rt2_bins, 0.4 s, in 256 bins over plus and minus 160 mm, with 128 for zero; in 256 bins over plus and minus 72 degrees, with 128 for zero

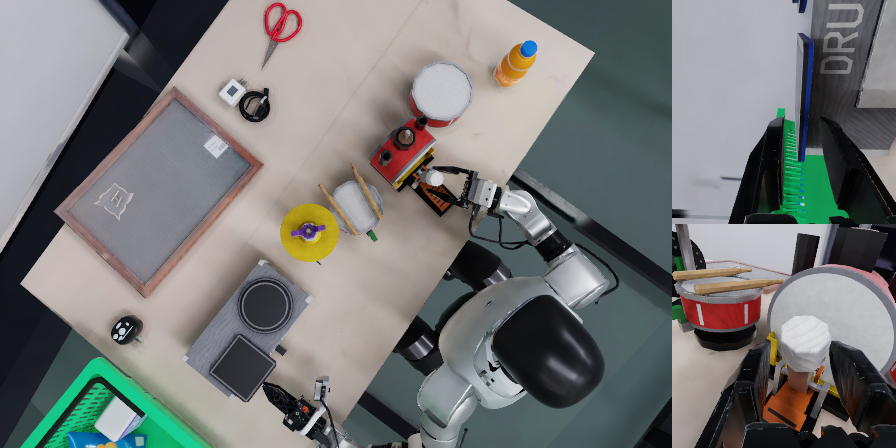R 274 -132 89, 85 52 -6, 52 -84 16, 43. L 182 397 95, 98 18 1, 2 -1 -100, 23. Camera 257 149 1194, 7 -6 -100, -66 -75 0

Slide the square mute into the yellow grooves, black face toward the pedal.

0 107 124 161 166 136 140 174 142 130 127 128 128 128 180
